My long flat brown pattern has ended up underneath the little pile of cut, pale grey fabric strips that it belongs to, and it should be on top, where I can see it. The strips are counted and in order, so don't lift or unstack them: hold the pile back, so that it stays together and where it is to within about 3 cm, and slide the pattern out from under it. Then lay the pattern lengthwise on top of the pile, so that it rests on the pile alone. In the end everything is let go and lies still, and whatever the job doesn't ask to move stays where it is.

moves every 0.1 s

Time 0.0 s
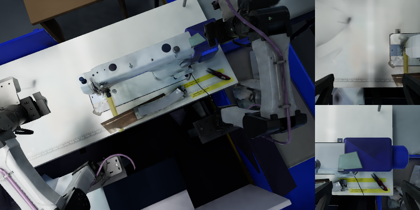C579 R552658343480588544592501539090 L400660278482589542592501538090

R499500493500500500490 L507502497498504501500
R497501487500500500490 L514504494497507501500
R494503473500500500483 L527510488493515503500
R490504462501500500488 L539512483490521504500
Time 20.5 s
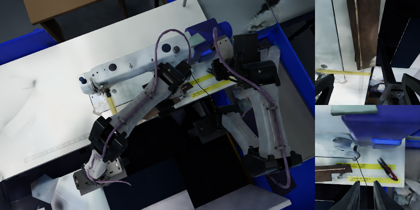C579 R555681321479587544590501543017 L499701287481598489549500413089

L500488498
L500490499
L500494499
hold
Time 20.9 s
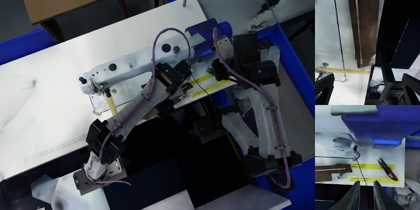C579 R555681321479587544590501543017 L499698287483598491550501413089

hold
L501502500
L500502501
L500502501
L500502500
L500502501
L500502501
hold
L500502500
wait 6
R500500500500500500540
R500500500500500500540
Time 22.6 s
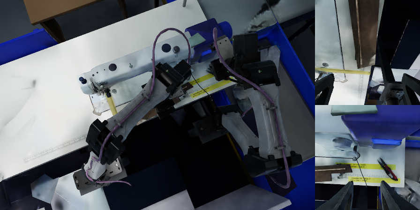C579 R555681321479587544590501543045 L499698287483598491550500413089

R500500500500500500540
R500500500500500500534
R500500500500500500525
R500500500500500500509
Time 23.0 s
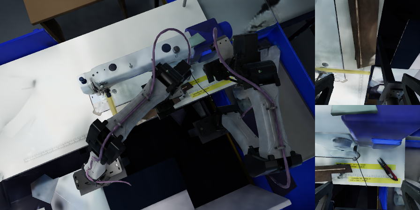C579 R555681321479587544590501543089 L499698286483598491550500413089

hold
hold
hold
hold
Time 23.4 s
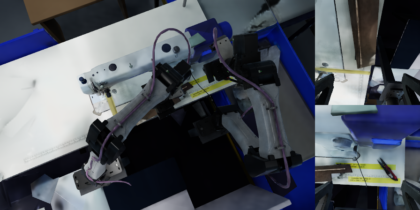C579 R555681321479587544590501543089 L499698286483598491550500413089

hold
hold
hold
hold
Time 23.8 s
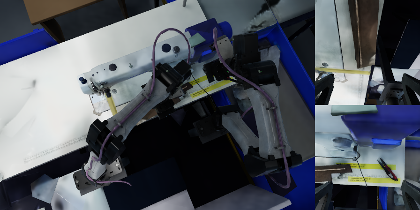C579 R555681321479587544590501543089 L499698286483598491550500413089

hold
hold
hold
hold
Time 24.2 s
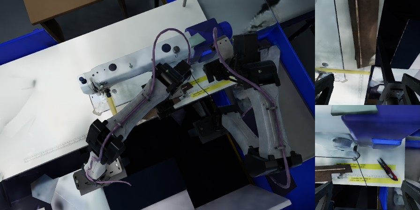C579 R555681321479587544590501543089 L499698286483598491550500413089

done
